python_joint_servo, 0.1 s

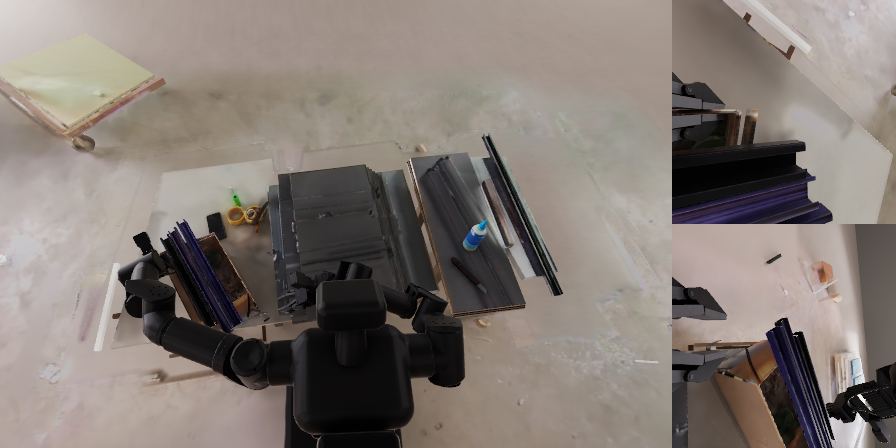R joints -30 -15 63 -118 -20 54 35, 247 207 49, -16 83 -53, 99 14 -7, 34. L joints 95 112 55 -50 123 28 8, 458 698 -39, 41 28 -87, 53 -85 -3, 5. Camera -144 43 1265, 50 -3 -86, -5 -100 0
right.servo_j([-0.528, -0.261, 1.096, -2.054, -0.357, 0.946, 0.604])
right.gripper.move(0.034)
left.servo_j([1.661, 1.959, 0.965, -0.873, 2.139, 0.493, 0.135])
left.gripper.move(0.005)

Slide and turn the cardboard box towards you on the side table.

right.gripper.move(0.033)
left.servo_j([1.651, 1.970, 0.968, -0.890, 2.125, 0.491, 0.126])
left.gripper.move(0.000)
